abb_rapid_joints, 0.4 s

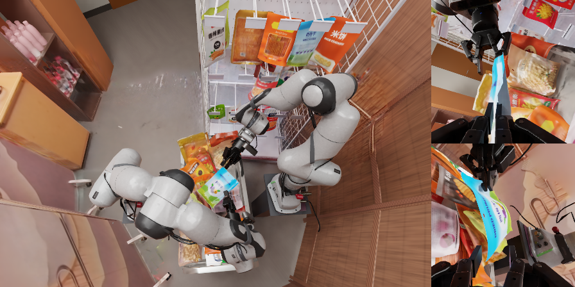R joints -22 23 51 -155 59 121 139, 109 -66 221, -71 62 -32, 14 57 81, 40. L joints -118 45 -5 -102 50 78 -91, -44 -64 214, 97 15 -21, -13 -41 -90, 7. Camera -244 9 1275, 42 -3 -91, -5 -100 1
T_ROB_R: MoveAbsJ [-21.9,23.3,51.0,-154.9,58.7,120.6,138.9], vmax, fine, tool0;
T_ROB_R: g_MoveTo 40.0;
T_ROB_L: MoveAbsJ [-117.7,45.4,-5.3,-102.4,50.4,78.1,-91.3], vmax, fine, tool0;
T_ROB_L: g_MoveTo 7.3;

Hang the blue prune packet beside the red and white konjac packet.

T_ROB_R: MoveAbsJ [-19.4,25.9,50.8,-155.4,60.4,125.0,136.3], vmax, fine, tool0;
T_ROB_R: g_MoveTo 40.3;
T_ROB_L: MoveAbsJ [-117.7,45.4,-5.3,-102.5,50.4,78.1,-91.3], vmax, fine, tool0;
T_ROB_L: g_MoveTo 0.0;
